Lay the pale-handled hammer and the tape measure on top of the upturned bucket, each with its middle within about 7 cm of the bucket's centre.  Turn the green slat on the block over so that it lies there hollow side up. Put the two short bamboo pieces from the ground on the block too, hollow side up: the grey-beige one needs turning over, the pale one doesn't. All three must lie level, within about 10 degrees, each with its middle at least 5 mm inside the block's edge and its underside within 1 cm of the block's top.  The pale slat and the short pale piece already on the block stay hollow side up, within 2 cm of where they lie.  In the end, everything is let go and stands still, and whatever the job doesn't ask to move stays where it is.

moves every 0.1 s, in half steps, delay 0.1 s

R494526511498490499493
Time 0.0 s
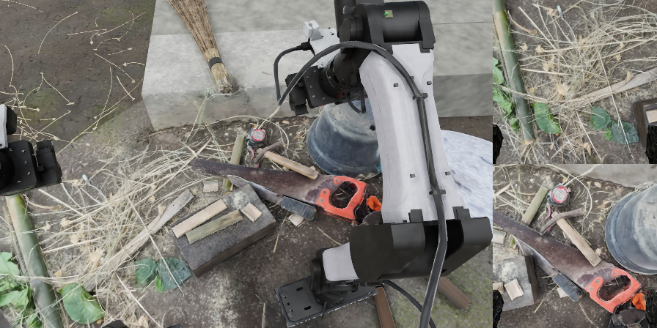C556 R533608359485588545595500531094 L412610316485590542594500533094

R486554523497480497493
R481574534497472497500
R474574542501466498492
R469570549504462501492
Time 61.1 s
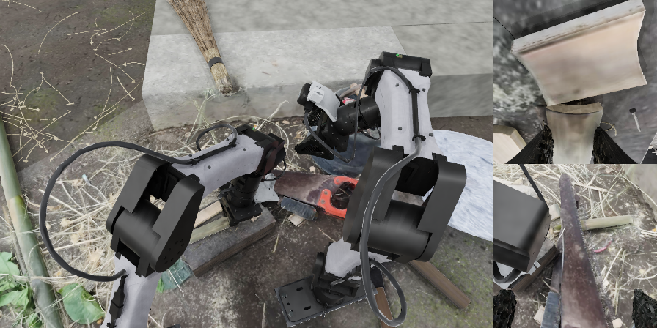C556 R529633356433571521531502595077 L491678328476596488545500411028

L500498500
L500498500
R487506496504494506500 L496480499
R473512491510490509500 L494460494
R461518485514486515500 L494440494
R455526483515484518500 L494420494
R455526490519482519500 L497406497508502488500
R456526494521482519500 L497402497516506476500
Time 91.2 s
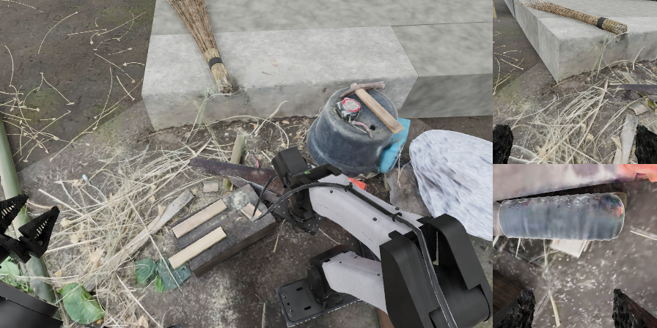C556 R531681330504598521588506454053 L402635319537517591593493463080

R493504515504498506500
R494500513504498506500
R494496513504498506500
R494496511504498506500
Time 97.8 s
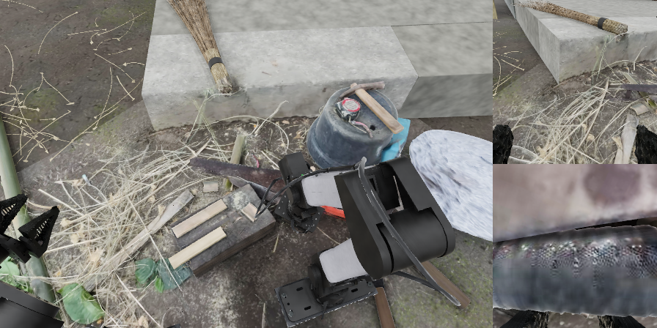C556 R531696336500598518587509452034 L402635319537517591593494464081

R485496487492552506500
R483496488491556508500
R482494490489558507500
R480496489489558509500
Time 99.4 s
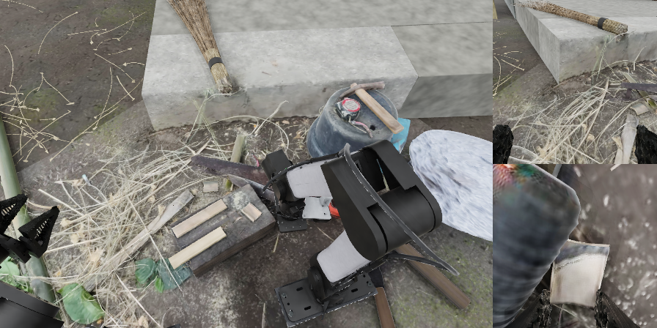C556 R528695334507599511508511401030 L402635319537517591593494464081

R495494484497508503500
R497494478497504503500
R498494474
R499494477
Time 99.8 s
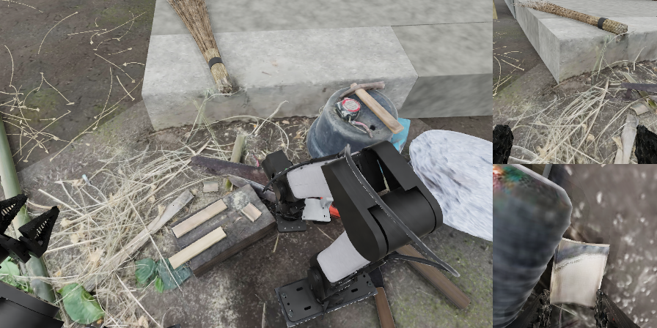C556 R528695334506599511504511401030 L402635319537517591593494464081

R498494480
R497494484
R499494485
R499494485
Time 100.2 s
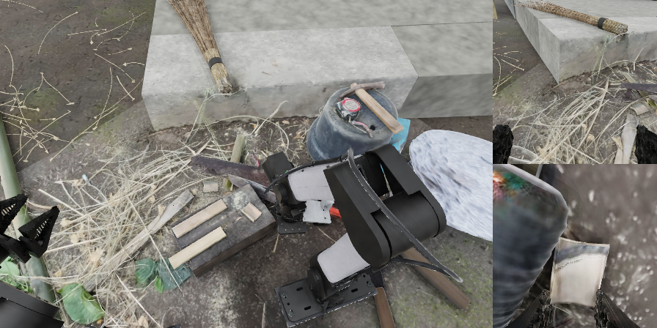C556 R527695333505599512504511401030 L402635319537517591593494464081

R499494485
R499494485
R499494485
R499496483
R501498484494502498500
R505500485492502498500
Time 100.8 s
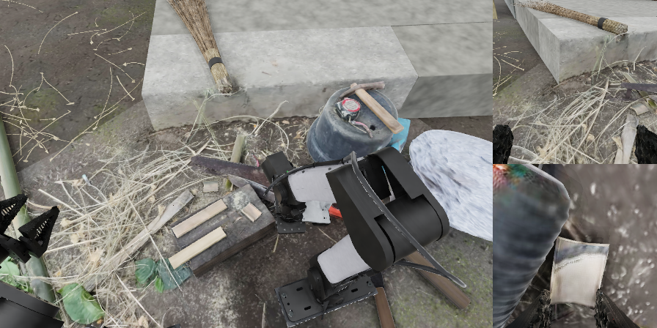C556 R527695333504599512504512401030 L402635319537517591593494464081

R506500487494502498500
R506500489
R505500491
R505500491
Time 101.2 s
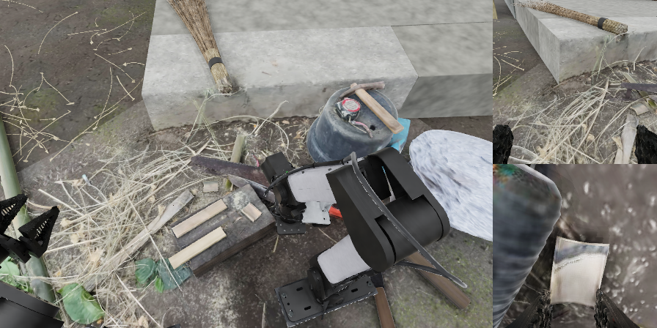C556 R527695332504599511503511401030 L402635319537517591593494464081

R505500491
R505500491
R504500495
R503500497
hold
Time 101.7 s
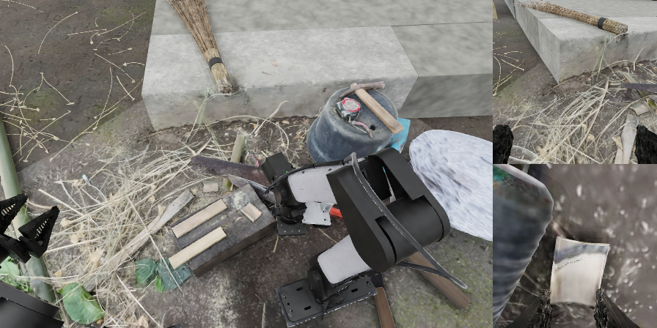C556 R527695332505599510503510401030 L402635319537517591593494464081

hold
R501482498
R501464498
R500452500
R498446506
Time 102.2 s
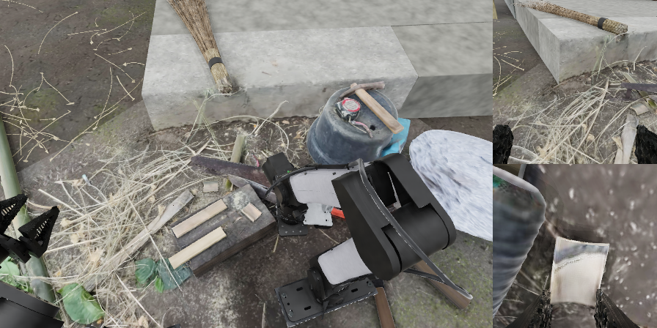C556 R527692330505599510503509400030 L402635319537517591593494464081

R495440509
R496438505
R494430504499494497500
R491426501499488497500
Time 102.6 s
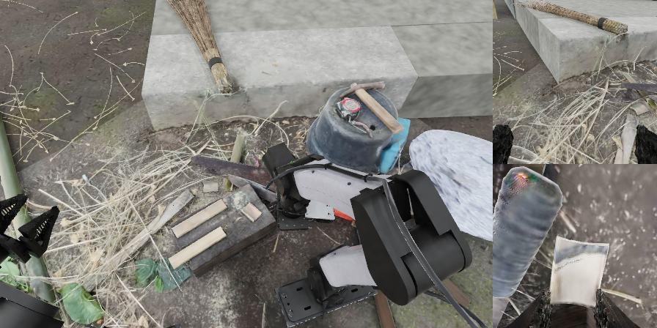C556 R527684331504599510503510401030 L402635319537517591593494464081

R489432501497472495500
R490440499498460493500
R490450497498448493500
R490454499500444494500
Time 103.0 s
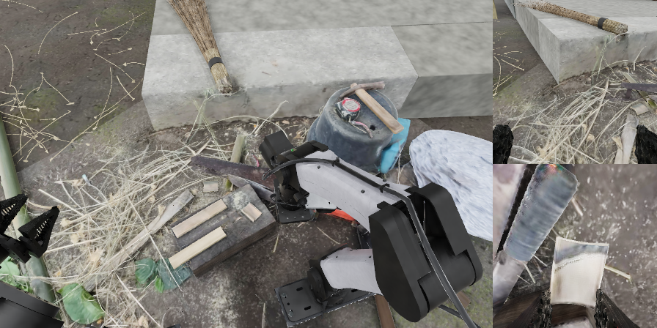C556 R525675331504599510513510401030 L402635319537517591593494464081

R487454502502440494500
R486454506502438494500
R484456505504438495500
R481458506503438497500
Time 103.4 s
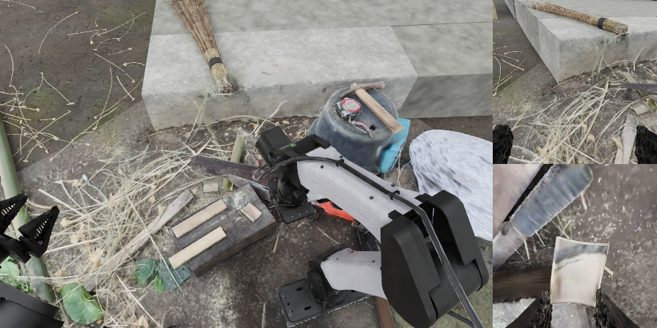C556 R524670330503599510538508408030 L402635319537517591593494464081

R477462505503436497500
R475462507503436497500
R472466508503436497500
R470468507504438499500
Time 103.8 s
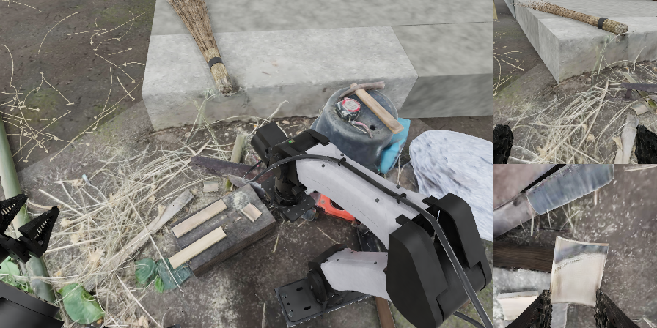C556 R522666329502599510563507423030 L402635319537517591593494464081

R468472507504438499500
R465476505504438499500
R461478509504438499500
R459480510504438499500
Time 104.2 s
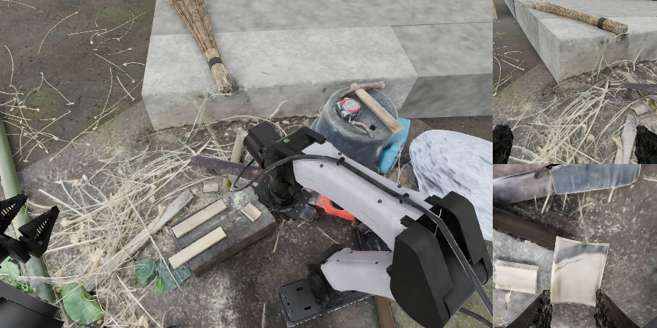C556 R518664328500599511582506443030 L402635319537517591593494464081

R457484509504438499500
R455488509503438499500
R453490508503440497500
R451490509504440499500
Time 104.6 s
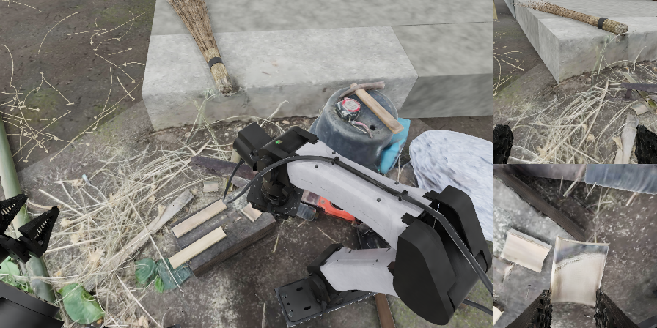C556 R514663327499599511595504468030 L402635319537517591593494464081

R448492511504440499500
R448492512504440501500
R445492514506440502500
R443492515505438504500
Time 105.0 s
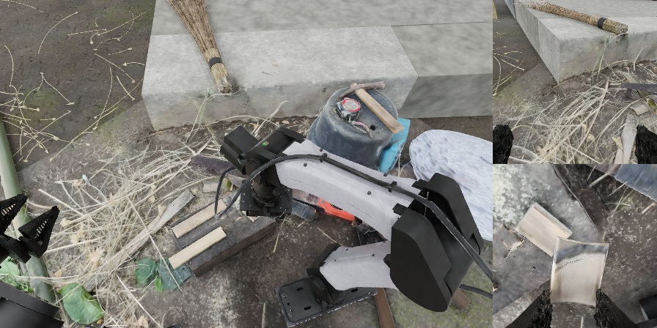C556 R509663325499600509600501495030 L402635319537517591593494464081

R441494514507438504500
R438494518507438504500
R438496518508438507500
R437498520508438507500
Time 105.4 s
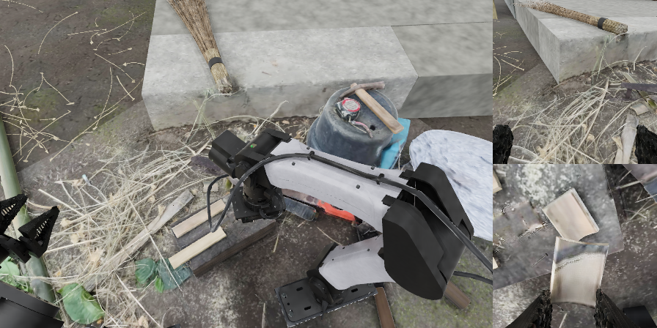C556 R505664324499600506597499523030 L402635319537517591593494464081

R439504520508444509500
R439508520508450509500
R445518522507464511500
R451522522507478511500
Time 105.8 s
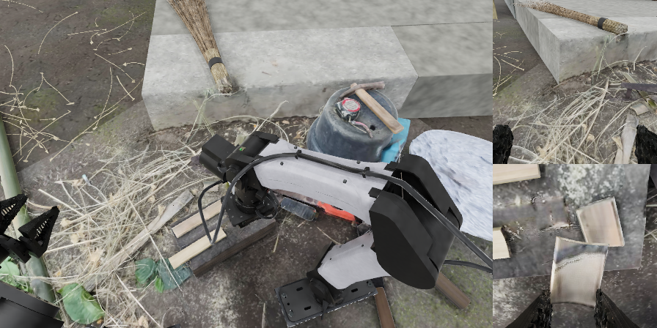C556 R501666323499600505589499546030 L402635319537517591593494464081

R459526522507486511500
R467524517506490508500
R472526514504492506500
R475524513504494506500
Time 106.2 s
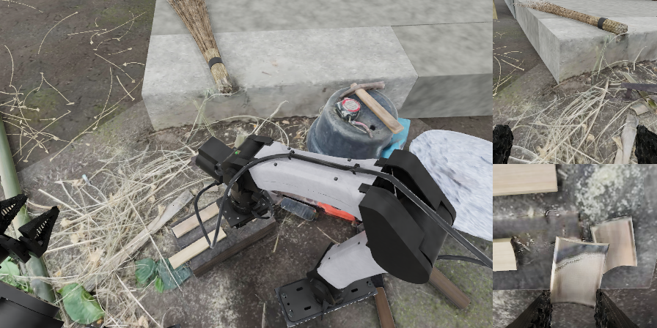C556 R499668324496600507586500550030 L402635319537517591593494464081

R477528513504494506500
R477526512504494506500
R477524513504494506500
R477524513504494506500
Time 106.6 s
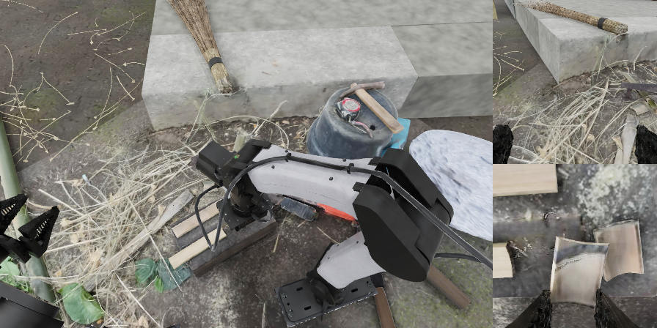C556 R499671324496600507586500551030 L402635319537517591593494464081

R477520513504494506500
R477516513503494505500
R477510513503494505500
R477510512503494505500
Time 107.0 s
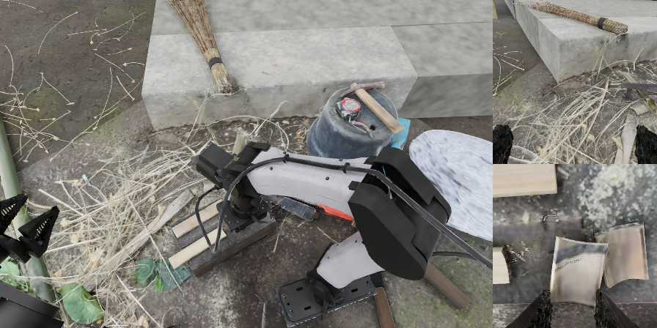C556 R498673324496600507586500551030 L402635319537517591593494464081

R477508512504494506500
R479506512504494506500
R479508512503494505500
R480508510503494505500
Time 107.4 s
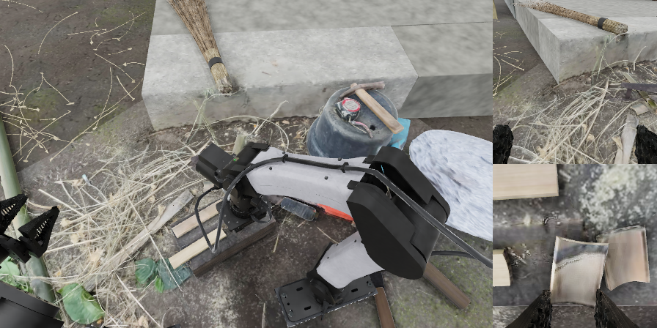C556 R498673324496600507586500551030 L402635319537517591593494464081

R480508510503494505500
R479508512503496505500
R480508510503496505500
R480508510503496505500
R479508512503496505500
R479508512503496505500
R475512511503496505500
R472518510503496505500
R470522509503496505500
R468524509504496506500
R472520510504496506500
R472518510504498506500
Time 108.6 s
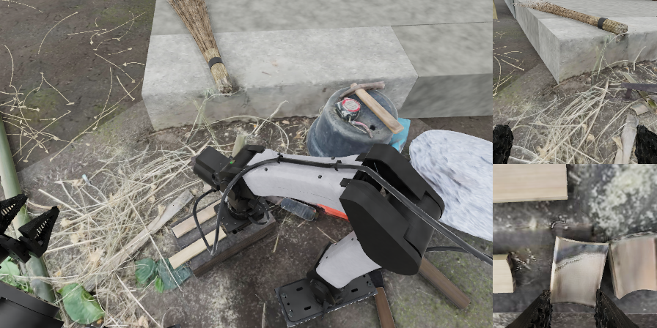C556 R497675324496600507585500553030 L402635319537517591593494464081

R473518512503500505500
R475520511
R477520512
R478516510504498506500
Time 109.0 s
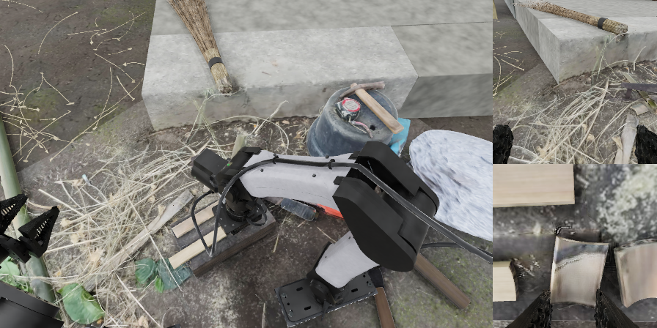C556 R496676324496600507585500553030 L402635319537517591593494464081

R480514510504498506500
R480512510503498505500
R482512509
R482512509
R482512509
R482512509
R483512507
R482512509
R483510507
R483510507
R483510507
R483510507
R483514507
R483514507
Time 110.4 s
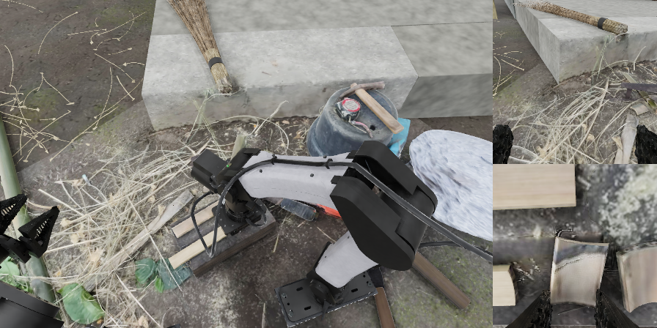C556 R496677324496600507585500553030 L402635319537517591593494464081

R483512507503498505514
R483508507504498506513
R487506506503498505508
R486504504503500505500
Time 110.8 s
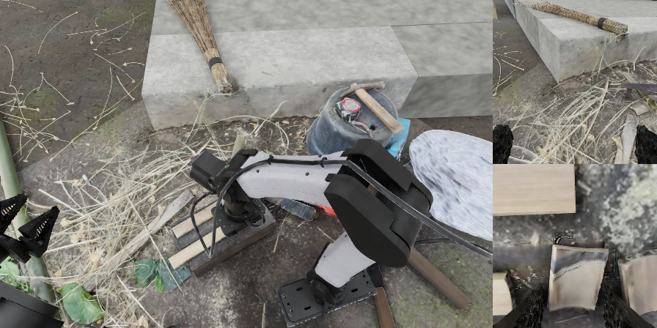C556 R495678325497600507585499553042 L402635319537517591593494464081

R486504504
R486504504503498505500
R486504504503498505500
R486504506503500505500
R486504504503500505500
R486504504503500505500
R486504504503498505500
R486504504503498505500
R486504504503500505500
R486504504503500505500
R486504504503498505500
R486504504503498505500
R486504504503500505500
R486504504503500505500
R486504504503500505500
R489484503503500505500
R492466504503498505500
R493446502505510504500
R490426505511520504500
R478408529514530502508
R472402554517538499508
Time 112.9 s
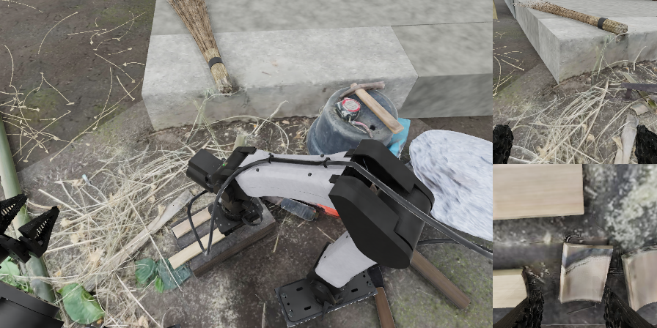C556 R493674324495600508587500549044 L402635319537517591593494464081

R472420575516538495508
R478448581512536489500
R487470578509534484500
R488488582511534485500
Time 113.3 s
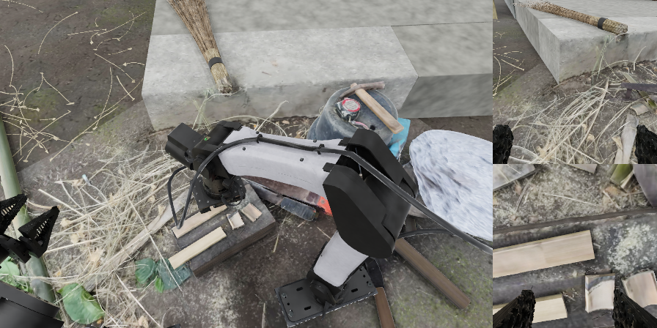C556 R484664334494599515593500536053 L402635319537517591593494464081

R484500583513532487500
R486510584514532490500
R486522584516532490507
R482526582517530493507
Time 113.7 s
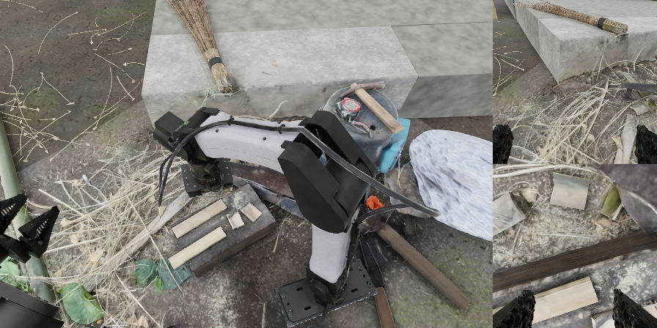C556 R479667344502599517597494523054 L402635319537517591593494464081

R478524581518526497500
R485508565517520499500
R493506554516514501500
R495506547515510501500
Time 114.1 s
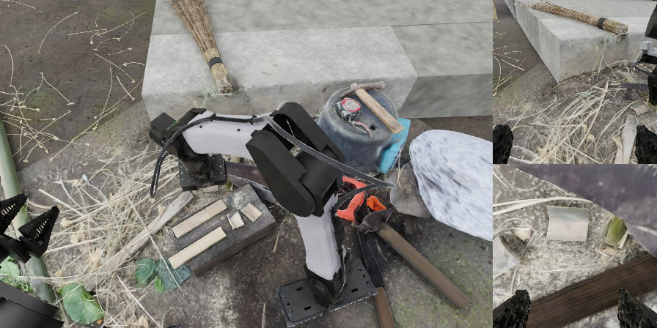C556 R476674351506598518599491513059 L402635319537517591593494464081

R498514546513508500500
R501516542511506497500
R503512537511506497500
R506508533509504497500
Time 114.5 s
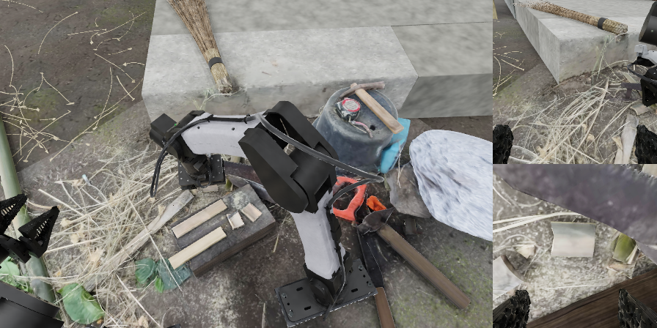C556 R475678354505598520599492511059 L402635319537517591593494464081

R509510530509504497500
R512512529508504496500
R515514526508504496500
R515516524506504494500
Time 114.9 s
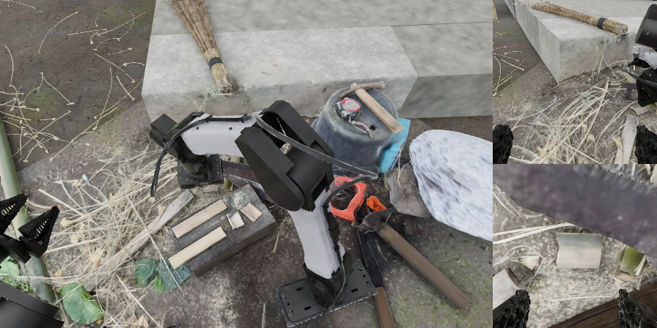C556 R474679355504598521599494511059 L402635319537517591593494464081

R517512520506504494500
R517508520506504494500
R517502518506502494500
R517500518506502494500
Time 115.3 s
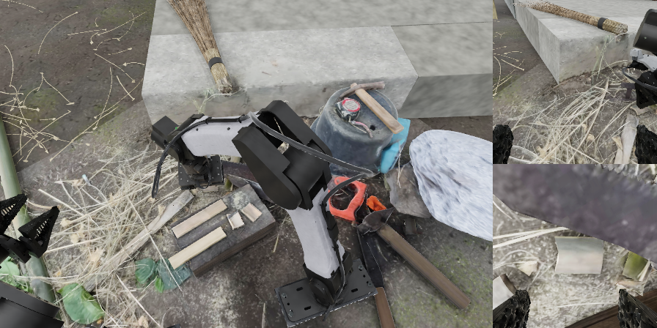C556 R474681356504598521599494510059 L402635319537517591593494464081

R520500517504502493500
R520500517504504493500
R520500517504504493500
R518500514504502493500
R518500514504502493500
R518500516504502493500
R518500514504502493500
R518500514504502493500
R518500514504502493500
R518512516505512491500
R518520516506518489500
R516526516505522491500
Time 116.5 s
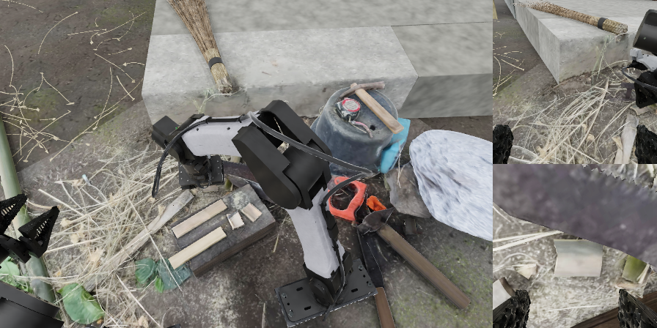C556 R474682356505597522599493509059 L402635319537517591593494464081

R511520518504524493500
R505512518508518496500
R501508521508512496500
R499504523509508499500
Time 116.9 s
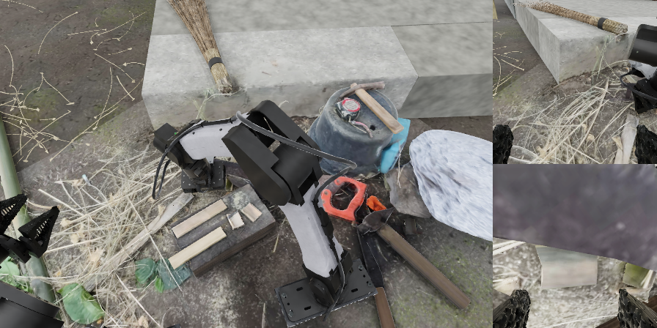C556 R476688356510597520599489501059 L402635319537517591593494464081

R499502523509506499500
R499502523509504499500
R501498521507504498500
R505498518507504498500
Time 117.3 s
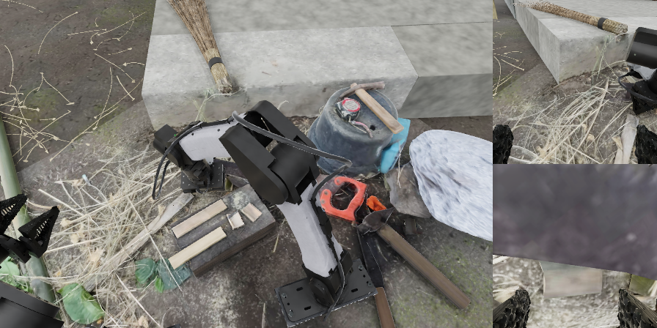C556 R475689357510597521599490500059 L402635319537517591593494464081

R505496518505504497500
R505494516505504497500
R505494516505504497500
R505494516505504497500
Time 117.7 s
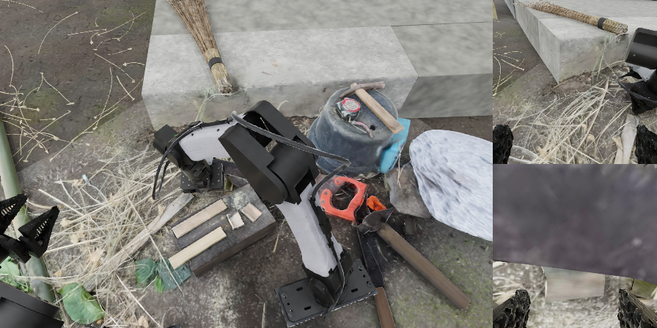C556 R475689357510597521599490500059 L402635319537517591593494464081

R505494516505504497500
R505494516505504497500
R505494516505504497500
R504494514505504497500
R501494511
R499494508
R498494506
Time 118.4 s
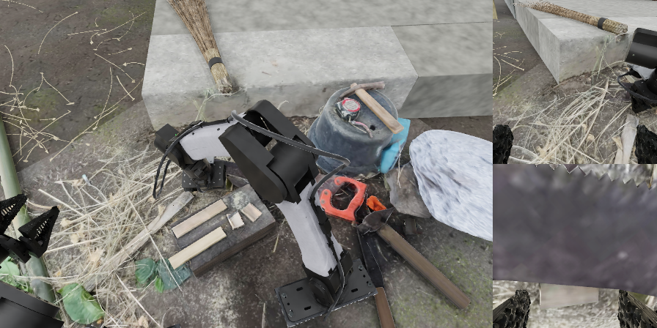C556 R476689358511597522599489498059 L402635319537517591593494464081

R498494506
R498494506
R498494506
R496494505
R499496504
hold
